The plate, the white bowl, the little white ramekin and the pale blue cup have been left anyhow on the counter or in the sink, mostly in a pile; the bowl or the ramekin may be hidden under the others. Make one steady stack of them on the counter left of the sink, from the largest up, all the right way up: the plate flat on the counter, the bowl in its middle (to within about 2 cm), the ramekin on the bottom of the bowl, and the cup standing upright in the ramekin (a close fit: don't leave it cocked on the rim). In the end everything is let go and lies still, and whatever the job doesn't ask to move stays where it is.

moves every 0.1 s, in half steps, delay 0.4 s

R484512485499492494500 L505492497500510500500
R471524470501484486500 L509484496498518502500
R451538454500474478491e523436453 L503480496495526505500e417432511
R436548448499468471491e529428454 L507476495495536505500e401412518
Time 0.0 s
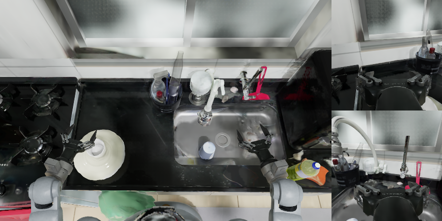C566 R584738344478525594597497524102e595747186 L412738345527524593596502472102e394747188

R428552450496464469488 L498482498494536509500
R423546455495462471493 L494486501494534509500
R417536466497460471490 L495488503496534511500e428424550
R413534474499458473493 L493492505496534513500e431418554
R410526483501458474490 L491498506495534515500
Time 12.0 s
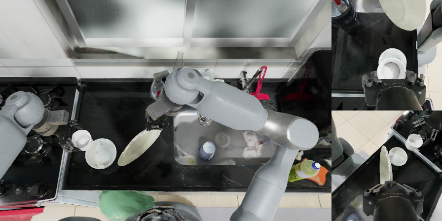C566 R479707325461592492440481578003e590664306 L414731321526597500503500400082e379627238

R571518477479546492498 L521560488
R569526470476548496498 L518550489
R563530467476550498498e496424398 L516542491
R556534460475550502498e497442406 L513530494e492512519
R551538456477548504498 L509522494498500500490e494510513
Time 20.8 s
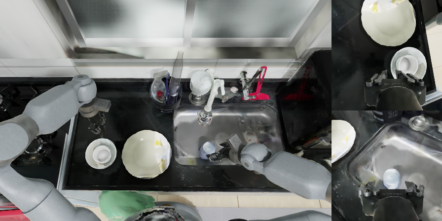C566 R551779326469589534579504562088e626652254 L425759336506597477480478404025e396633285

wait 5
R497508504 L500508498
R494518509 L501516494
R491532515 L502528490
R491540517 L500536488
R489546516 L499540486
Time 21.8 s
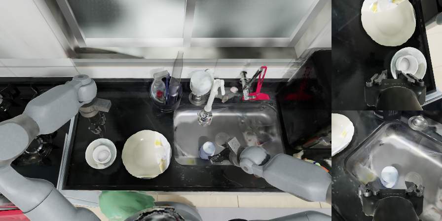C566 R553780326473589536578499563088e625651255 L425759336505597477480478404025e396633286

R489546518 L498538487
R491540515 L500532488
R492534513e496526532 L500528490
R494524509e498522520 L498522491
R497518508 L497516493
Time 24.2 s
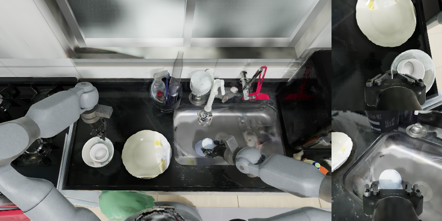C566 R543781334460580545583510555066e629665256 L425765332506597477482478404005e395634286

R470458495500512553490 L572496505502472500496
R472456489498508553490 L574498506502470498496e522496512
R475456483499506551490 L575498504502470498496
R478454478496504552490 L572498505502472500496
R477452469495502552490 L573498503502474500496
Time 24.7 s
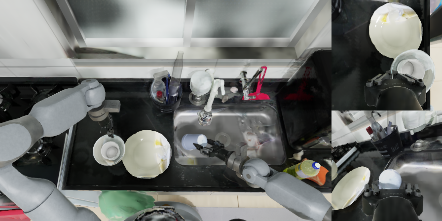C566 R532768335436551557576545546066e637685236 L438760334510597480502479402005e398631286

R482454464493500548490e499498514 L568502504502476500496e555478512
R481452462491500549490e500498524 L567504502500478498496e565474510
R486448465493502550490 L548504505502484500496
R486450457493500550490 L536506505502486500496
R488450455491500549490 L531504500500492500496e548482503
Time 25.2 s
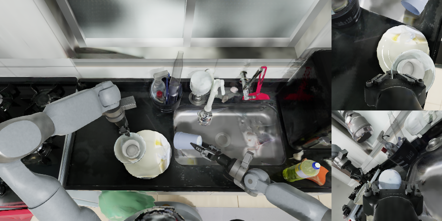C566 R525754329421516559547578542066e637687236 L457760336515598485530481406005e404631289

R490450455493500550490 L523502496500496500496e562474497
R492446456495500552490 L508498503
R492450454495500550490e489548549
R495456460498502544490e491554529 L502496500e534486494
R500460469499504538490 L504496501e540482493
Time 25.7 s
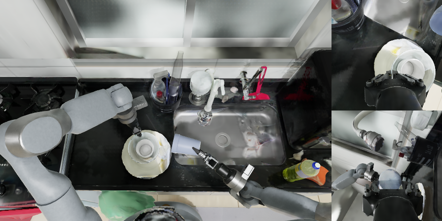C566 R522739320423481561506593536066e636688246 L469762336518598488541481411005e416627292

R500472478499502528490 L502496502
R499480484500500520490
R499488494500500510490e501520486
R498496500e506510477
R504498503
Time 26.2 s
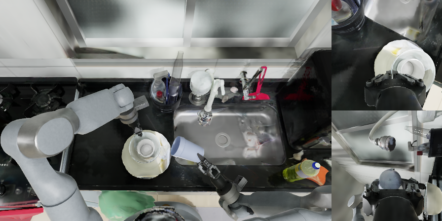C566 R522726310437454563470589535066e633698258 L469762336517598488542482411004e424624290

hold
hold
hold
hold
hold
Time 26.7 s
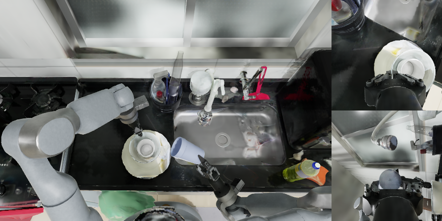C566 R522725309440450563464587535066e633702258 L469762336517598488542482411004e424623290

hold
hold
hold
L498510500498500500496
L498522500
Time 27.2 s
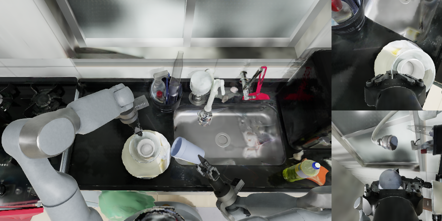C566 R522724309440450563464586535066e633702258 L469762336517598488542482411004e425624291

L498536498496500499496
L498540498494500499496
L498532502
L498522502
L498514502
L498510498
L500506500500500500520
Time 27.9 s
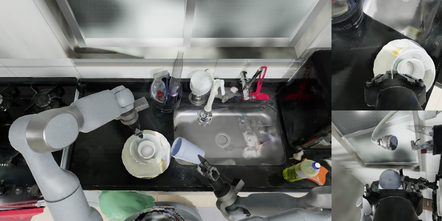C566 R522724309440450563464587535066e633702258 L469768336518597485542479412004e425627295

L500504498500500500520
L498504498500500500515
L498504498
L498504498e510500502
L498504498e510500502
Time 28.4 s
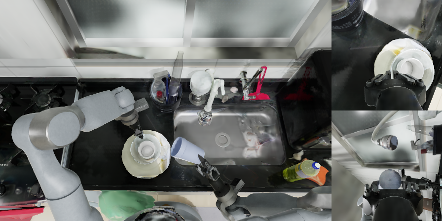C566 R522724309440450563464587535066e633702258 L469770337519597486542479412014e425629296

L496502497
hold
hold
hold
hold
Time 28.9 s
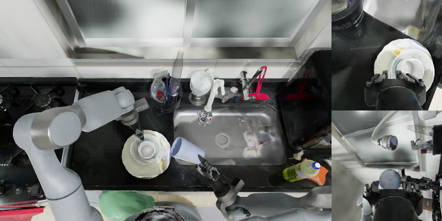C566 R522724309440450563464587535066e633702258 L469771337519597486542479412023e426628296

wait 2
L498482502
L495464505
L494440509500502498500
L497424508501502494500
L522414492504508476518
L544414471505514462518
L555414453504518456527
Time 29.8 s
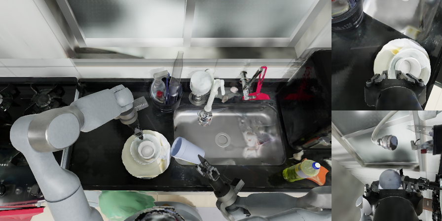C566 R522724309440450563464587535066e633702258 L469766336519597484541478412023e424626293

L560414450504518454518
L560414452505518452526
L560414452506518454518
L558412452506518454526
L560412450504520454518e423540478
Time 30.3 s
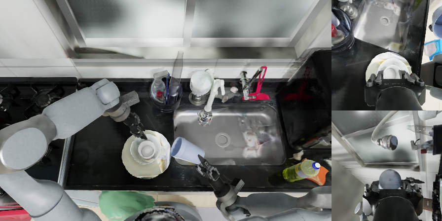C566 R522724309440450563464587535066e633702258 L478743331544589484524472407049e410621281

L553424457503516460522e435544490
L545434464505514464514
L532452471503510474513
L522470482501508484507
L512484490499504492500
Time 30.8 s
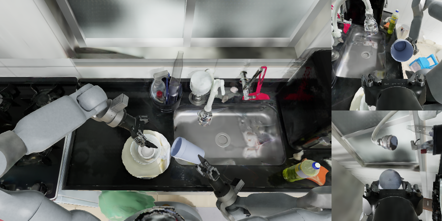C566 R522724309440450563464587535066e633702258 L493720319573564479496472404085e391627272

L504494499
hold
hold
hold
L511504498
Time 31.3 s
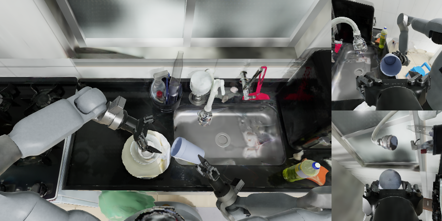C566 R522724309440450563464587535066e633702258 L499711313582552474485476404101e385632272

L517510495
L528518489
L537520486
L539522485
L539522485
L535520486
L529518487
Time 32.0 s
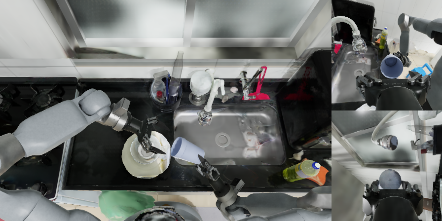C566 R522724309440450563464587535066e633702258 L504714312582551475485476404101e387631274

L520512491e504506513
L513508494e501506508
L507504497502500500460
L502502498502500500460
L500500498500500500460
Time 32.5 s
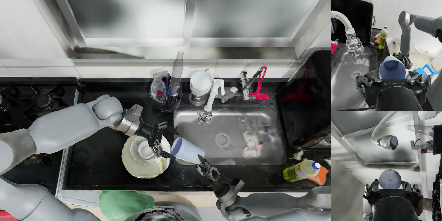C566 R522724309440450563464587535066e633702258 L512718310582551474485476404101e391631279

L500500500500500500460
L500500500500500500460
L500500500500500500460
hold
hold
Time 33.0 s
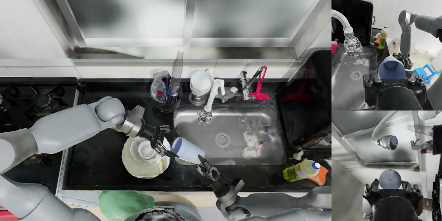C566 R522724309440450563464587535066e633702258 L513719309582551475485476404077e391632280

hold
hold
R500498498500500500521
R500498498500500500521
R500500500500500500519
R502502502500500500506
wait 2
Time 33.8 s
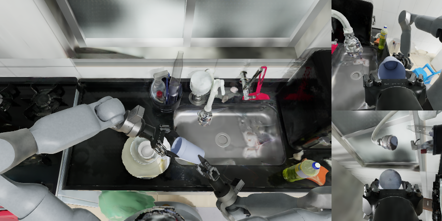C566 R522724309440450562464586535074e633702257 L513719309582551474485476404078e391632280

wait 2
R508508491
R517514483
R528526469e511504453 L489508504504502509490
R535530462e512502443 L476514508509504520490
R539524466 L460518517515506531490
R532512469 L447524523517508538490
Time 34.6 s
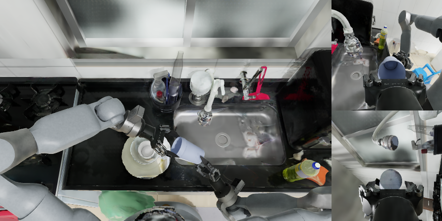C566 R524725307440449562464586536086e633702255 L513719309582551474485476404078e392630279

R523506476 L445524522519510540490
R517504483e506492467 L447524523519510540490
R510500492 L447524521517508540490
R503502496 L445524522517508540490e547470486
L445524520519508540490e547474488
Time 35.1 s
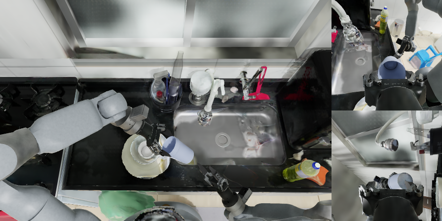C566 R531729300440449562464586535086e635701247 L504724312565573477484483403078e398624275

L450522519519510540490
L450524517517510542490
L448524517517510542490
Re501502484 L454520516516508535490e539490499
Re501502484 L461518511513506529490e526498505
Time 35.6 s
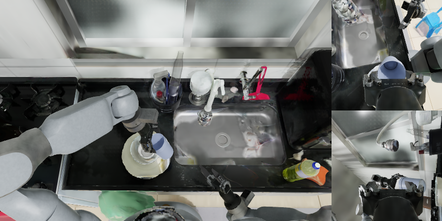C566 R533729298440450562464586535086e636700243 L488732317531594487481493402078e412615271

L475514505509506520490
L481510505505504515490
L491504502503502507490
hold
hold
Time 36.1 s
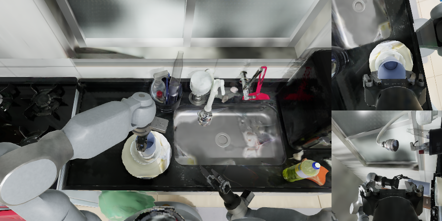C566 R532729298440450562464586535086e636700242 L476738322499600499475499403078e425610270

hold
hold
hold
L500512502
L500526502
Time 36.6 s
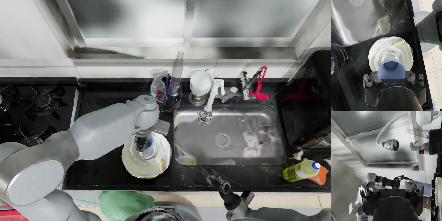C566 R532729298440450562464586535086e636700241 L474739322494600501474500404078e428610270

L498544498
L498554498497500504490
L496554497e503524547
L498548498e496524544
L502534498
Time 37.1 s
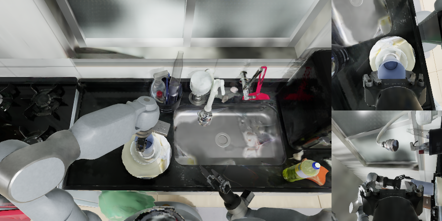C566 R532729298440450562464586535086e636700241 L474742323495600502473501404078e428611272

L501522496
L500514498
L500510498
L498506498
L498506498
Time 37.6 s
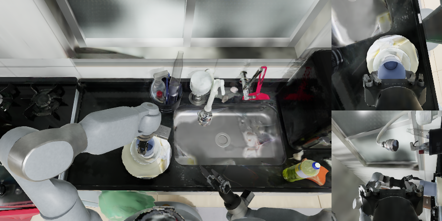C566 R532729298440450562464586535086e636700241 L474753323493600501473499404078e429615280

L500504498
L500504498
L498504498
L498504498
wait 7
L500502498500500500519
L500502498500500500519
L498502498500500502516
L498500500500498500505
hold
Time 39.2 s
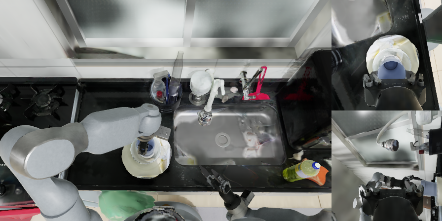C566 R532729298440450562464586535086e636700241 L474754323493600501473500404078e429616281

hold
hold
L500484500
L502468500
L504448503
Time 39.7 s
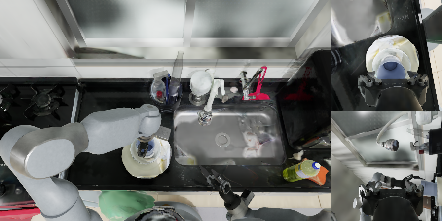C566 R532729298440450562464586535086e636700241 L474754323494600501473499404095e429616281

L503436505
L483440503502502490500
L459450501501502484500
L434460492500498480500
L429466489500498478500
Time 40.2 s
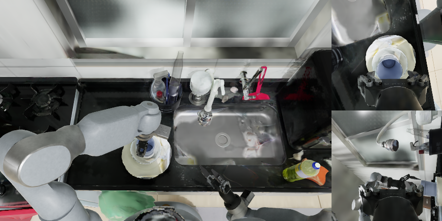C566 R532729298440450562464586535086e636700241 L474747322493600500474498403095e426614276

L435472490500500480500
L445476492499500484500
L461484493498500487500
L474488495500500490500
L488494498
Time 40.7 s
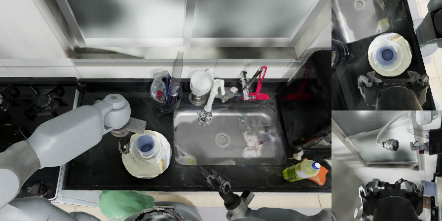C566 R532729298440450562464586535086e636700241 L461735321509600501473504404095e405614262

L496498499
hold
hold
hold
hold
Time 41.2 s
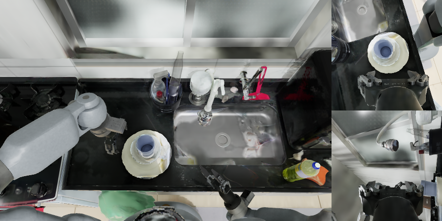C566 R532729298440450562464586535086e636700241 L454732320518598501474506404095e393618254

hold
hold
hold
hold
hold
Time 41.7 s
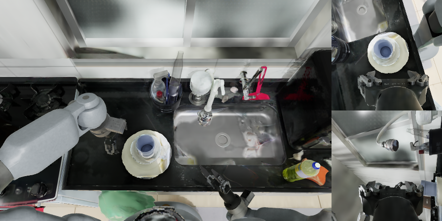C566 R532729298440450562464586535086e636700241 L454732320518598501474506404095e393618254

hold
hold
hold
hold
hold
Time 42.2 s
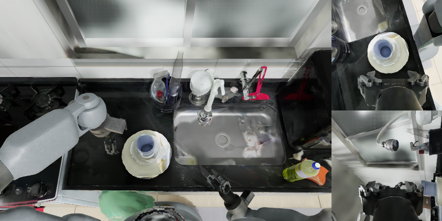C566 R532729298440450562464586535086e636700241 L454732320518598501474506404095e393618254

done
